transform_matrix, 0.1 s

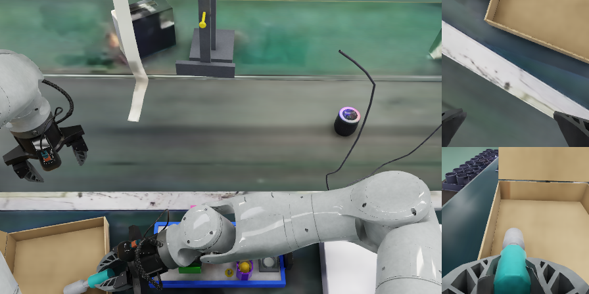R 247 235 57, -18 87 -46, 98 20 0, 24. L 447 340 145, 0 0 -100, -50 86 0, 76. Camera 0 11 855, 58 -1 -81, 0 -100 1
right matrix: -0.096 0.979 -0.180 0.247 0.452 0.204 0.869 0.235 0.887 0.002 -0.462 0.057; gripper: 0.024
left matrix: -0.864 -0.503 0.002 0.447 -0.503 0.864 0.002 0.340 -0.003 0.001 -1.000 0.145; gripper: 0.076

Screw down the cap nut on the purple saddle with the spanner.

right matrix: -0.100 0.979 -0.179 0.247 0.458 0.205 0.865 0.235 0.883 0.005 -0.468 0.071; gripper: 0.000
left matrix: -0.843 -0.538 0.001 0.441 -0.537 0.843 -0.038 0.334 0.019 -0.032 -0.999 0.142
